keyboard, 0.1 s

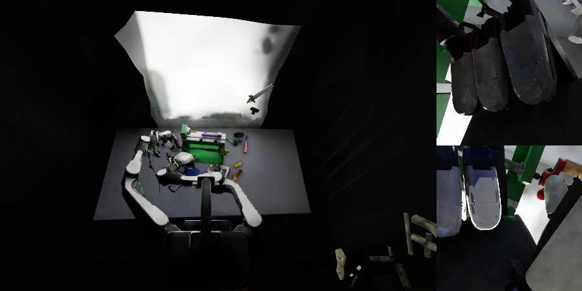R -165 1250 574, -23 94 26, -58 8 -81, 90, tips 34 134 70, 39 16 79, 26 76 4, 40 74 -8, 53 73 -26. L -221 1235 707, 97 18 -15, 4 47 88, 20, tips 37 -96 69, 36 -50 71, 20 -73 12, 33 -72 -2, 47 -71 -16. Camera 1301, 2 86 51, 100 -2 0

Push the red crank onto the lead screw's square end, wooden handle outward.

R> z4 L> x20
